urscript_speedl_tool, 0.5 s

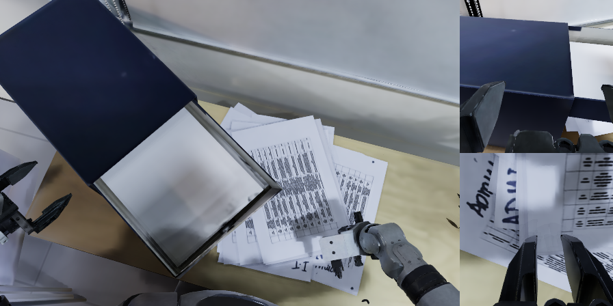R 250 895 95, -16 98 12, -23 -16 96, 19. L -302 642 160, 64 26 72, 75 -1 -66, 81. Camera 957, 0 95 31, 100 0 0

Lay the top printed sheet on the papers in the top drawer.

speedl(in_tool([0.003, 0.001, 0.000, 0.00, 0.01, -0.01]), a=5) # right
rq_move(199) # right
speedl(in_tool([0.000, 0.000, 0.000, 0.00, 0.00, 0.00]), a=5) # left
rq_move(0) # left
